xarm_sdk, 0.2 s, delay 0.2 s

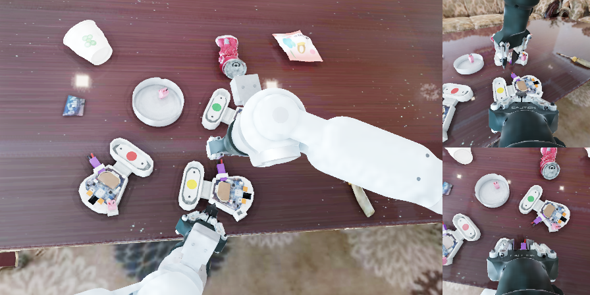R 513 17 66, 26 6 -96, 13 -99 -2, 33. L 404 36 56, 68 -39 -62, -50 -87 -1, 0. Camera 156 200 866, 41 -21 -89, -10 -98 19
right.set_servo_cartesian([512.7, 16.7, 66.2, -178.6, -15.2, 7.3])
right.set_gripper_position(276)
left.set_servo_cartesian([404.1, 36.2, 55.5, -179.4, -51.6, -30.3])
left.set_gripper_position(0)

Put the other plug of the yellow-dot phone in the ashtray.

right.set_servo_cartesian([500.8, 8.1, 61.4, -179.3, -12.0, 5.8])
left.set_servo_cartesian([403.8, 29.8, 63.7, -179.9, -53.3, -30.2])
